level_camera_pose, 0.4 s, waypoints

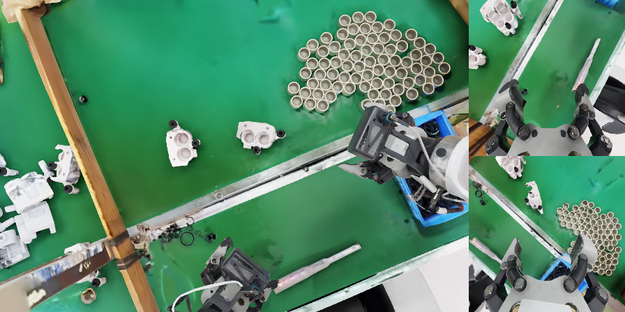R 193 655 59, -61 74 29, 43 0 90, 101. L 17 717 -164, 43 73 54, 79 -2 -61, 102. Camera 820, -1 100 4, 100 1 0
R548664265439574529543500590101 L504679209543573554579498439102

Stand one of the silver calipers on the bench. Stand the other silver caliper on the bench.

R541669265436573524535500594102 L497679219532573560589498455103
